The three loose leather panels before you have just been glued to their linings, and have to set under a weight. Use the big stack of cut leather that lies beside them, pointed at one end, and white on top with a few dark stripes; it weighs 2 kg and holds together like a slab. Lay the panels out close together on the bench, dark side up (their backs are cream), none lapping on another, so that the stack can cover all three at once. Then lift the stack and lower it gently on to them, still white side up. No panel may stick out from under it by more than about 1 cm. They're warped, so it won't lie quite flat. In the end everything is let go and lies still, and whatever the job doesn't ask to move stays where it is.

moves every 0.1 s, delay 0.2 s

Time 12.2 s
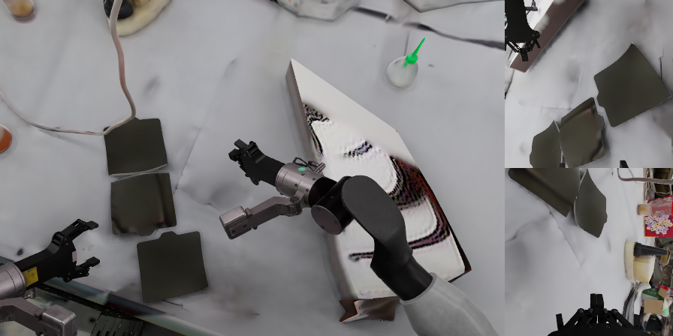C568 R508689331436555554470417547000e602661234 L443698287559561553496568426070e383628182

R571493497494503499500 L555498510497500495500
R571494497495503499500 L556498512498500495500
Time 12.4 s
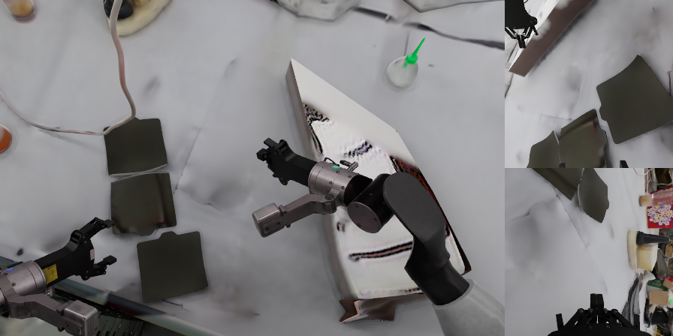C568 R522686330436556553471419551000e610656230 L452699288559561553498566425070e383630186

R572497496495503499500 L558497514499500495500
R572499496495503499500 L559497514498499495500
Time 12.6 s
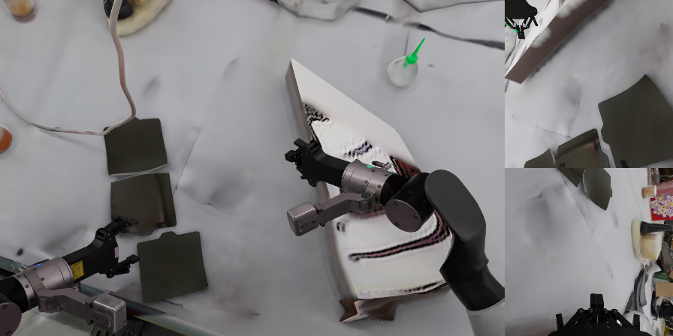C568 R536684329437558551472421555000e617650225 L462700289561561551500564423070e384636190

R572501496494504499500 L560496514498499494500
R572501495494504499500 L560496513498500494500
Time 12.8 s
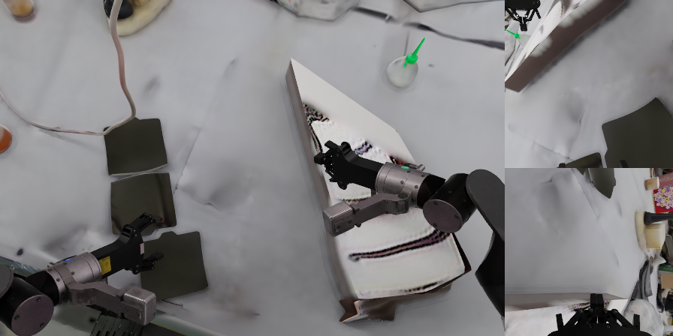C568 R549682327437559550473423558000e622643221 L473701291562561550502562422070e389646193

R572502494494503499500 L557499513498499495500
R572503494494503499500 L557500513498499495500
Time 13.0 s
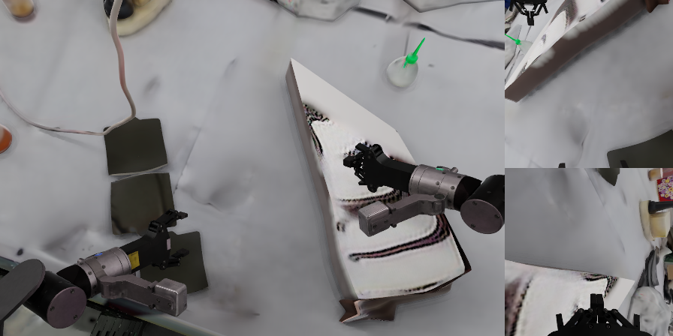C568 R560682326438561549475425561000e626638218 L482700293563560549504561421070e394653196

R572506494494503499500 L558501512498499495500
R572507494494503499500 L558501512498499495500
